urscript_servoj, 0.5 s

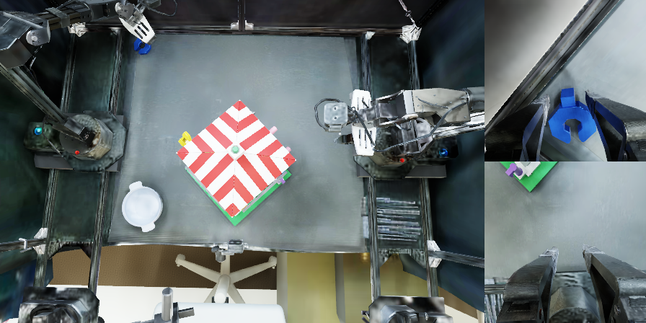R joints 4 -44 44 -2 69 6, -8 -261 211, 0 33 -94, 100 0 0, 24. L joints 70 11 28 -4 30 28, 384 325 35, 27 -15 -95, -71 -70 -9, 39. Camera -218 -22 935, 18 1 -98, 3 -100 0
servoj([0.0742, -0.7602, 0.7622, -0.0363, 1.2104, 0.1024]) # right
rq_move(153) # right
servoj([1.2243, 0.1981, 0.4925, -0.0620, 0.5314, 0.4900]) # left
rq_move(89) # left

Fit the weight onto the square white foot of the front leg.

rq_move(149) # right
servoj([1.2219, 0.2491, 0.4875, -0.0640, 0.4944, 0.4967]) # left
rq_move(88) # left
